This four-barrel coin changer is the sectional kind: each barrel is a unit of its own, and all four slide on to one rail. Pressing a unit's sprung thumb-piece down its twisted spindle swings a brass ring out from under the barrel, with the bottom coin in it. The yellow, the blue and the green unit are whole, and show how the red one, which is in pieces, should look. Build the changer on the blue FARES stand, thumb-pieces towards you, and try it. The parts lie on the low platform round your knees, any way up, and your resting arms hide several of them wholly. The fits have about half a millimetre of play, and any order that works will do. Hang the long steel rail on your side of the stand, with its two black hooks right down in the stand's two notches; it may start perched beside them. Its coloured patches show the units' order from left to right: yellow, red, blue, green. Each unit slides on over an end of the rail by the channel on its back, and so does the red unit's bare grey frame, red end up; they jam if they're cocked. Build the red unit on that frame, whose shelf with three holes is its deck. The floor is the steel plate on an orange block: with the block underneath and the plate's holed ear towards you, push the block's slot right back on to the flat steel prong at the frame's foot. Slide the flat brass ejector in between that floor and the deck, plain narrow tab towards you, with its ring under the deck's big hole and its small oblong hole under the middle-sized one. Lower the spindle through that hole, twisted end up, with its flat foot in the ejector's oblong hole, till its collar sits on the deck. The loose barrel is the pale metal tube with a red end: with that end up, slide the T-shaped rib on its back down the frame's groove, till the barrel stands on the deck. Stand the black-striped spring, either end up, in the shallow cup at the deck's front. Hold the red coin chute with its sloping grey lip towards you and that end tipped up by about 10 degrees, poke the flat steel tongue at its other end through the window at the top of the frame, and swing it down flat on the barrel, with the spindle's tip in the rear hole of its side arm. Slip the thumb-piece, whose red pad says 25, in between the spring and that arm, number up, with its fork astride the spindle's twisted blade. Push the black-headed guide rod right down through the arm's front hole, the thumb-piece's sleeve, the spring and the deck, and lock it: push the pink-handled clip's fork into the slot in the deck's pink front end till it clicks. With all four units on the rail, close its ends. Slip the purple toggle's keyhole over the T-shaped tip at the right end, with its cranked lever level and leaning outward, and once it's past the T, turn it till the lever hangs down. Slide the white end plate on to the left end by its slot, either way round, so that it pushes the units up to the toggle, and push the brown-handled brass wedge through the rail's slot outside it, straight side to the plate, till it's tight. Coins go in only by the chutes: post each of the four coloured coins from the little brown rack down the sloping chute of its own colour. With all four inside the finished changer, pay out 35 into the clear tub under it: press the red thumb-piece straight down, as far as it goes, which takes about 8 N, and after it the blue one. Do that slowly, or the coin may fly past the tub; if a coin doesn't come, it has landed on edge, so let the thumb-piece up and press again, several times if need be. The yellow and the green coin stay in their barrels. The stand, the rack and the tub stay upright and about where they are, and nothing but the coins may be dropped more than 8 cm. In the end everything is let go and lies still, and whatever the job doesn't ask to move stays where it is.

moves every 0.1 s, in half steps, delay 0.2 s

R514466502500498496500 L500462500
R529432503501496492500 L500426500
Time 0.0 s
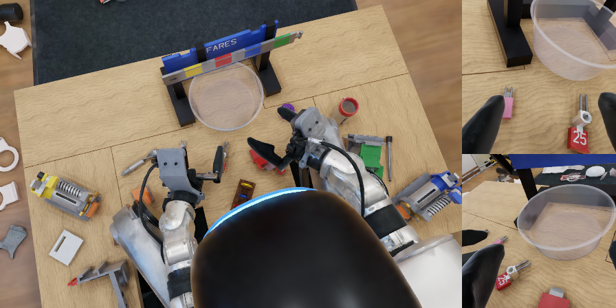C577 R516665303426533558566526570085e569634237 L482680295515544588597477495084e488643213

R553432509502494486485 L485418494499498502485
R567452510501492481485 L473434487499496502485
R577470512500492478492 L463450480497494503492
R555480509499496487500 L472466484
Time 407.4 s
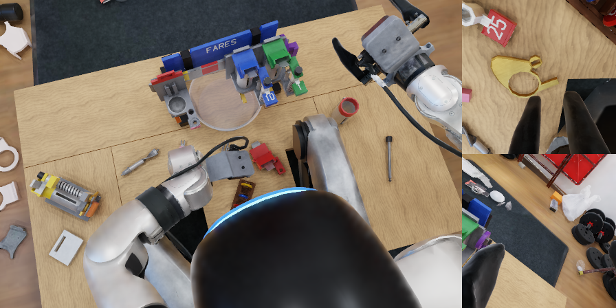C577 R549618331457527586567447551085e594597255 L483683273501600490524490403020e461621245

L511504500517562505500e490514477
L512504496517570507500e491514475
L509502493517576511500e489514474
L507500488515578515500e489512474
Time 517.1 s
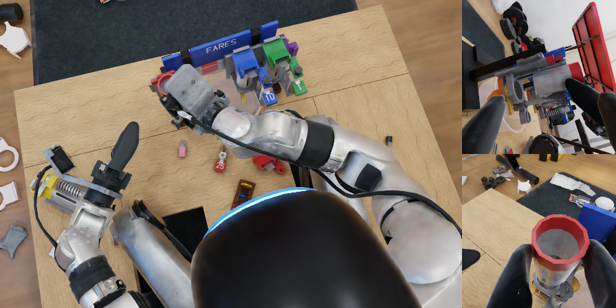C577 R474642312432544558564497577038e548622276 L457648296539496592532407482084e461634220

L494488504
L494488504
L495488502
L495488502
L494488504
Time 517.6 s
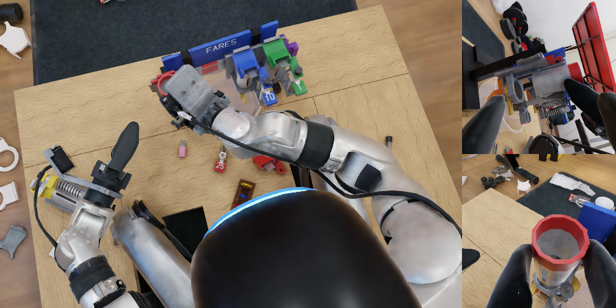C577 R474643312432544558564498577038e548622276 L457648296539496592532407482084e461634220

L494488504
L495488502
L495488502
L494488504
L494488504
L495488502
L495488502
L494488504
L494488504
L495488502
L495488502
L495488502
L494488504
L495488502
L497490503
L497490503
L497492503
L497492503
R499506502496500498490 L497492503
R499512502493498497490 L497492503
R498512504493498497490 L497490503
R498510504 L497492503
R498512504 L497494503
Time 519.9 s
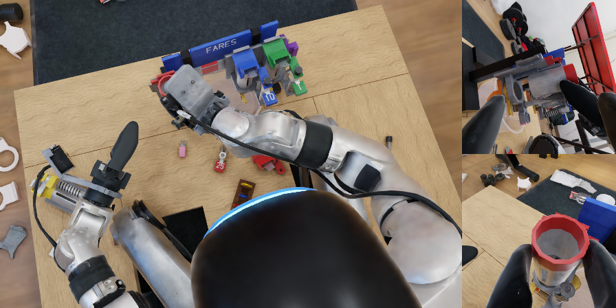C577 R474645313432547557564498577038e548622275 L457647296539495592533407482084e461634220

R499508502 L497494501
R500510500 L497496501
R500514500 L497496501
R500512500 L497496501
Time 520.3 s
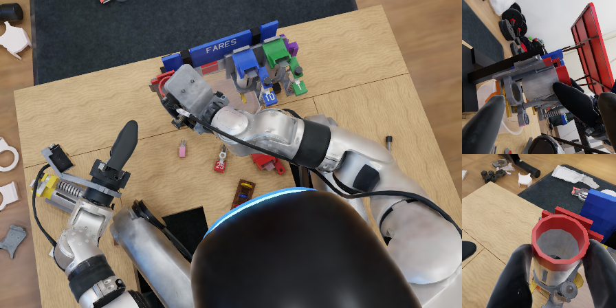C577 R474646313432547556564499577038e547622275 L457647297539495592533407481084e461634220

R499512502 L497496501
R499514502 L497496501
R500512500 L497496501
R500512500 L497496501
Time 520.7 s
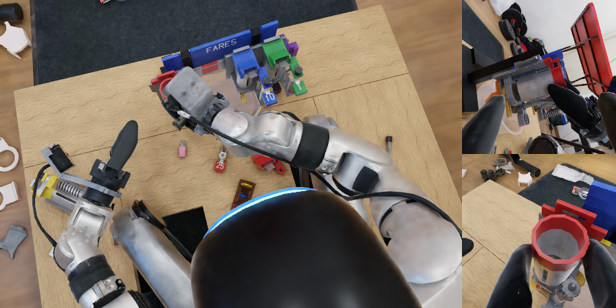C577 R474649313432547556564499577038e547623275 L457647297539495592533407481084e461634220

R500512500 L498496499
R500514500
R500512500
R500510500
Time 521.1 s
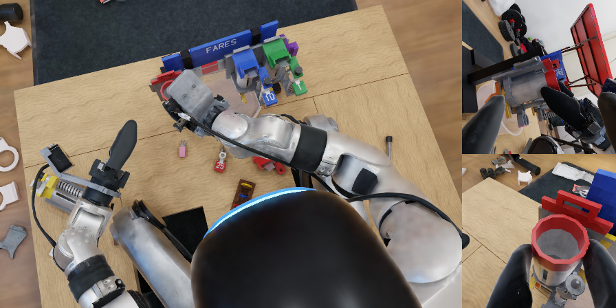C577 R474650313432547557564499577038e547623274 L456646297538494592533407481084e461634220

R500500500
R500500500500500500490
hold
hold
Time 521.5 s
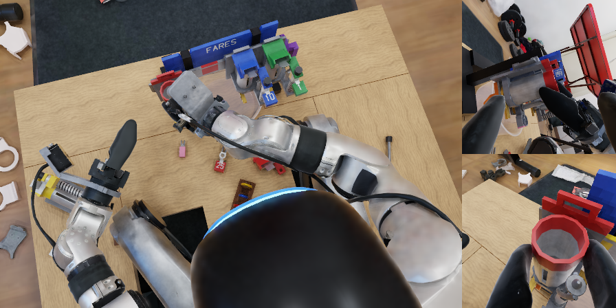C577 R474650313432546557564499577038e547623274 L456646297538495592533407481084e461634220

R500502500500500500514
R500502500500500500512
R500502500500500500510
hold
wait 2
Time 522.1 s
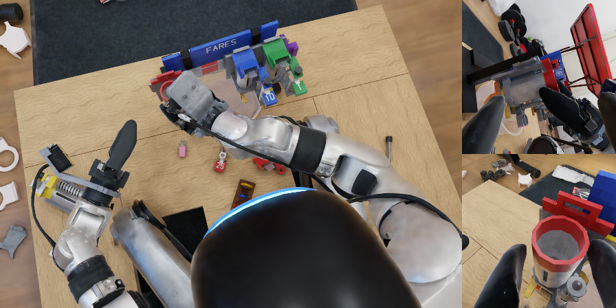C577 R473650313432546557564499577049e547624274 L456646297538495592533407481084e460634219

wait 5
R506498496 L493508497497498514500
R510494491 L487516490492496529500
R518486482 L481520488488496540500
R524480478 L481518488487496542500
R527466476508494501513 L479516489489494543500
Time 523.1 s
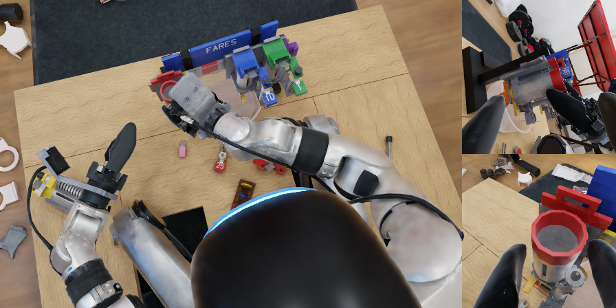C577 R476650311432546557564498577049e550624274 L454649295537505593547413486084e460633217

R522454479519488501513 L477514488489494543500
R511452485530482501507 L473510487489494543500
R496458488534476501500 L470508488492494542500
R492462488536472502500 L469504487492492542500
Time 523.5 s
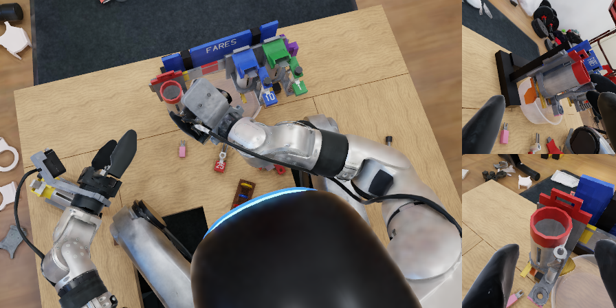C577 R480644309428540557558489581061e556623274 L450651292531521593568427494084e458632213

R492464488537472500500 L464500487493492545500
R490466481535470499500 L465496486493492545500
R492470477536470497500 L462494487495492543500
R494476472534468497500 L462488487495490543500
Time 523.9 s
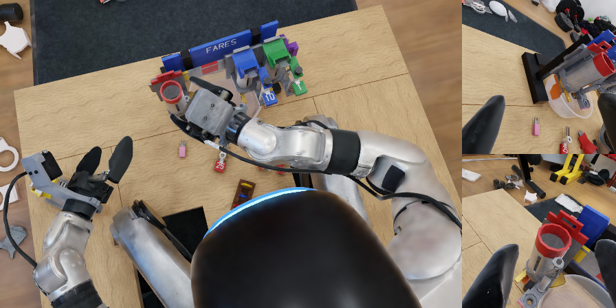C577 R479639307420530552545473585061e559620275 L445652290522531592582443499084e457631209

R496478468532466496500 L460484486497490544500
R497482464530466495500 L462480487497490544500
R501486461531466493500 L460476488497490544500
R504494458529464492500 L461472489499490545500
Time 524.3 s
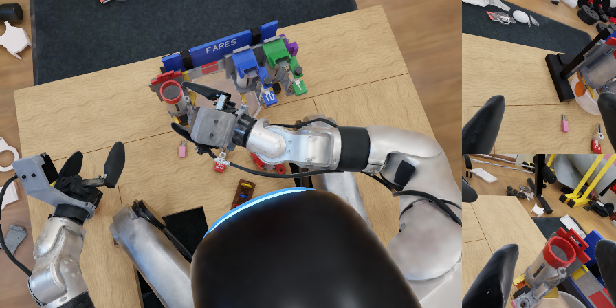C577 R479636301411524539525454585061e563617277 L439650287508539592595468505084e456629205

R505498457528464490500 L462468487500490548500
R507502455526462489500 L464464487501490546500
R510506454524462488500 L466458488503492546500
R514512454522464488500 L468454489503492546500
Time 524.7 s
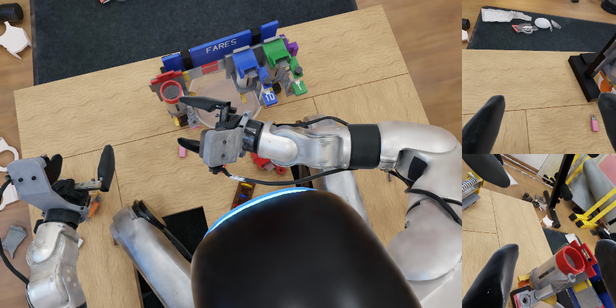C577 R480637295406525525505441580061e566614278 L435646285496540591599490509084e455627202

R515514452521464485500 L470452488504492547500
R516518455521464485500 L474446489507492546500
R516522457521462485500 L477444488507492546500
R517528459520464482500 L480438490509492547500
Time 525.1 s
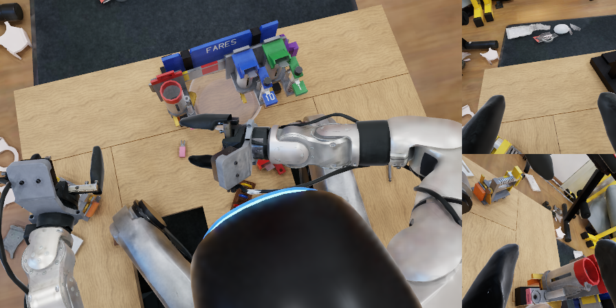C577 R482639287405532507482431571061e569611279 L431639283484536592598515511084e454625199

R521532465521466480500 L483436489509492547500
R523536470521466480500 L486454492506494533500
R524538473521466480500 L487474495504496517500
R524540479522468479500 L486490497503496508500
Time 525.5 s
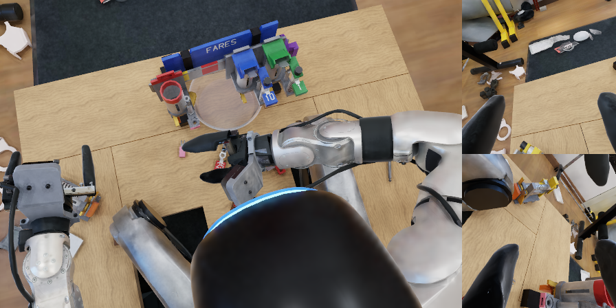C577 R485644279410542490460427555061e569608280 L430630282475528593592538514084e454624197

R525544482522468479500 L487494495502496505500
R526546489521470476500 L487496495500496504500
R528548490521470476500 L487500495498494504500
R528548494521472474500 L487498495500494504500
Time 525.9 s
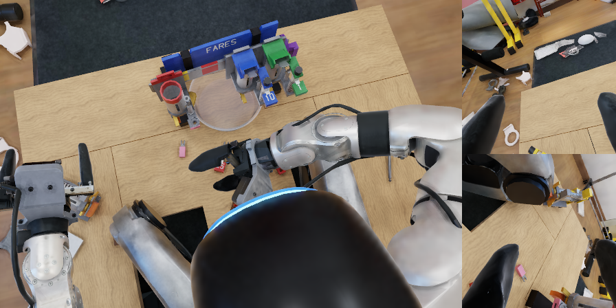C577 R489652275419555478441427535061e567607281 L430628282474526593591539514084e454623197

R529548499521472474500 L489498495
R531548504521472474500 L489498495
R535548510524474473500 L491498496
R538548513524476473500 L491498496
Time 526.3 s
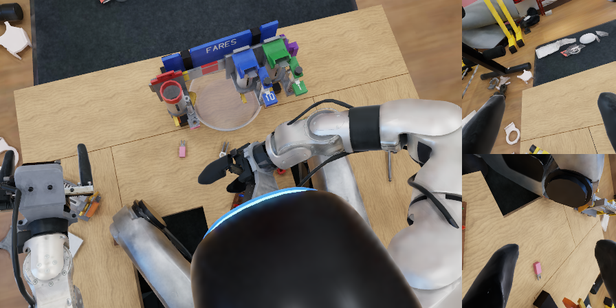C577 R494660273433569472426434513061e564606283 L430629282473526593591540515084e454623197

R538548518525476471500 L491500496
R540546523523476470500 L491500496
R543544526524478469500 L489500495
R546540530524480469500 L489498495
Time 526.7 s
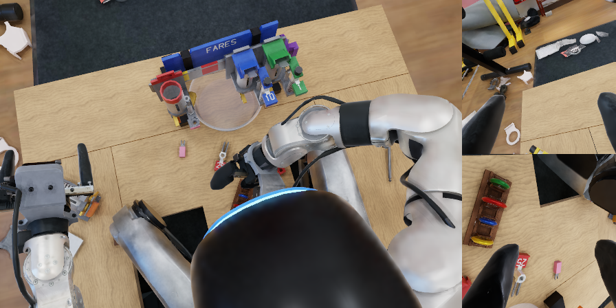C577 R501669275453585474415449487061e560605284 L430629282473526593591540515084e454623197

R545538532525480469500 L489498495
R547534539525482469500 L489498495
R548532541525482469500 L489498495
R545526542524484469500 L489498495
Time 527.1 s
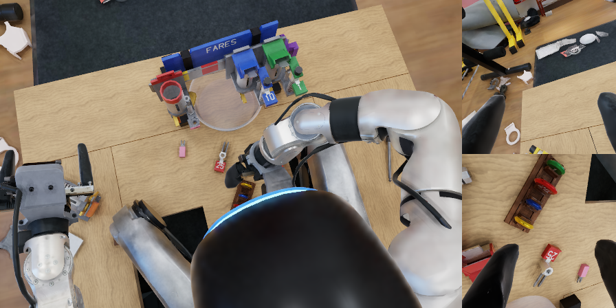C577 R507674279470594481411466471061e557605285 L430629282473526593591540515084e454623196

R541520538522486472500 L491500496
R536514534518490477500 L494500498
R522508524510496487500 L496500498
R517506522508498490500 L496500498
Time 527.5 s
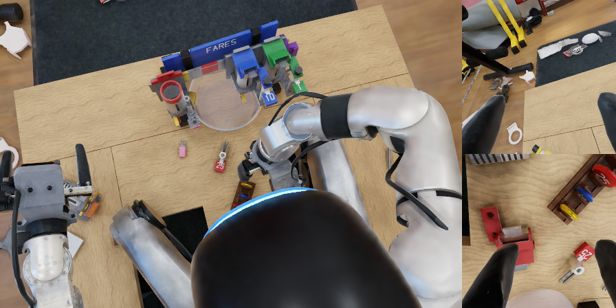C577 R514678285489599492410486458061e554604286 L429628282472525593590541516084e454623196

R517504522508498490500 L496500498
R517504522511496489500 L496502498
R516502519509498489500 L496502498
R514502519508498490500
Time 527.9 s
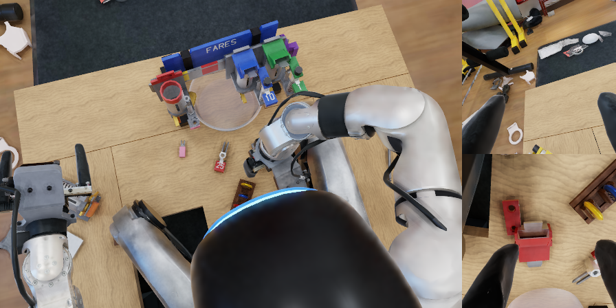C577 R517679287494600496411493454061e553604286 L429628282472525593590541516084e454623196

R515502521508498490500
R513502521507498492500
R510502517507500494500
R506500511
